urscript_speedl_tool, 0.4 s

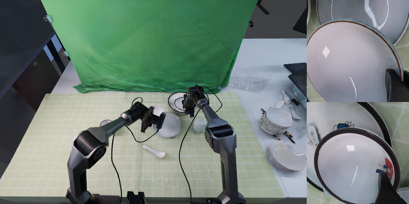R 194 808 597, -4 98 21, 19 22 -96, 37. L -23 778 491, 15 94 31, -37 34 -87, 6. Camera 875, -1 77 64, 100 1 0

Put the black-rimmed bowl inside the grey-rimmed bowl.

speedl(in_tool([0.000, -0.001, 0.025, -0.04, 0.00, 0.00]), a=5) # right
rq_move(173) # right
speedl(in_tool([0.120, -0.027, 0.029, -0.01, 0.01, -0.03]), a=5) # left
rq_move(255) # left
